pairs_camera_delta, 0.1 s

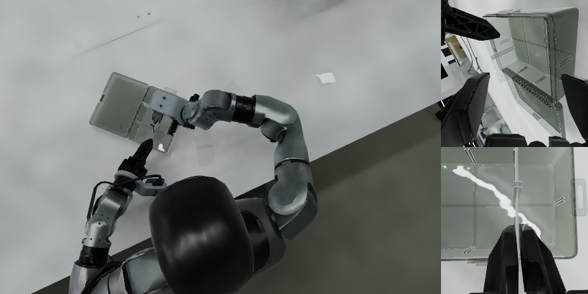R -129 -88 802, -52 -10 85, 37 -92 12, 2. L -191 6 764, 27 -70 66, -42 52 74, 64. Camera 846, 0 -12 -99

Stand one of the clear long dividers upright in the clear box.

R: position x=+0 y=+0 z=+5 rotation rx=-0.1 ry=+0.1 rz=-0.1 grip=-2 | L: position x=+0 y=+0 z=+0 rotation rx=+0.0 ry=-0.1 rz=+0.0 grip=+1
